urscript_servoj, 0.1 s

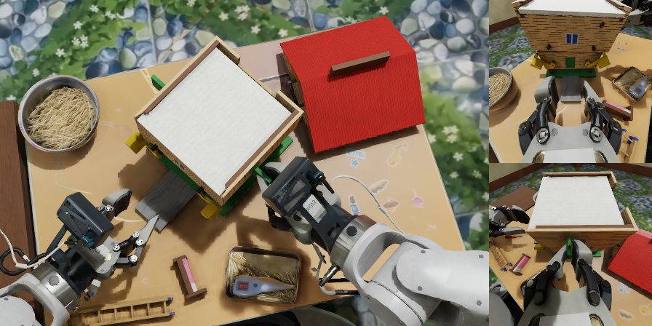R joints -66 -29 11 -126 -42 30 4, 349 -46 127, 71 60 -36, 63 -77 -3, 6. L joints 38 -32 31 -103 31 16 38, 339 131 86, 62 -74 -26, -77 -64 0, 46. Camera 164 8 949, 25 -4 -97, -14 -99 0
servoj([-1.1478, -0.5022, 0.1990, -2.2050, -0.7383, 0.5254, 0.0672]) # right
rq_move(242) # right
servoj([0.6572, -0.5671, 0.5387, -1.8013, 0.5399, 0.2747, 0.6709]) # left
rq_move(162) # left

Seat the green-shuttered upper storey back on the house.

servoj([-1.1517, -0.5139, 0.1882, -2.1969, -0.7662, 0.5384, 0.0631]) # right
rq_move(255) # right
rq_move(160) # left
